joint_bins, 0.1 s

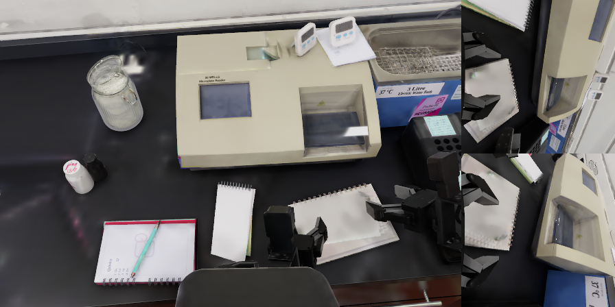R joints 6 -32 -24 -137 -25 80 45, 402 -289 72, 58 53 -62, 53 -82 -21, 84. L joints -2 5 -53 -131 46 40 68, 340 -113 77, 82 -29 -49, -15 -94 30, 65. Camera 5 7 859, 54 3 -84, 2 -100 -3

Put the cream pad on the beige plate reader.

129 126 128 129 123 127 124 197 124 131 124 131 135 121 131 153
